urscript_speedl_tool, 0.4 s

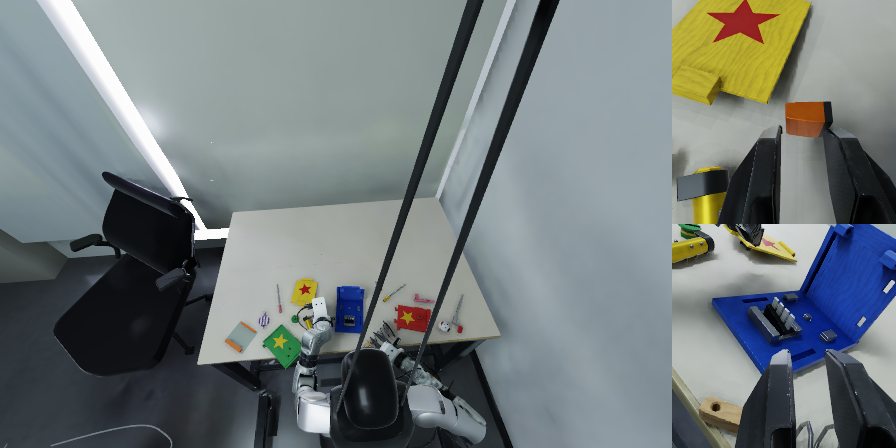R 120 1011 318, -67 19 72, 63 -37 68, 14. L -85 1036 440, -17 62 76, 98 2 21, 19. Camera 1094, -1 76 65, 100 2 0

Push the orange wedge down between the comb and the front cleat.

speedl(in_tool([-0.013, 0.052, 0.016, 0.08, -0.21, 0.12]), a=5) # right
rq_move(141) # right
speedl(in_tool([0.016, 0.016, -0.008, -0.09, 0.25, 0.08]), a=5) # left
rq_move(245) # left
